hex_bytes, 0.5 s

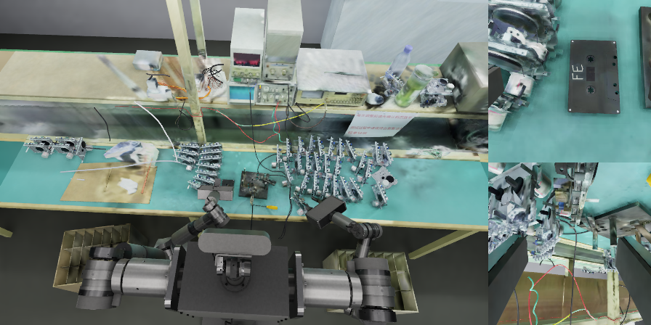R 298 1214 517, -42 63 66, -82 4 -57, 46. L -120 1226 603, 4 77 64, 100 -1 -6, 77. Camera 1351, 0 86 52, 100 0 0

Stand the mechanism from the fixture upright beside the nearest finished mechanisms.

done
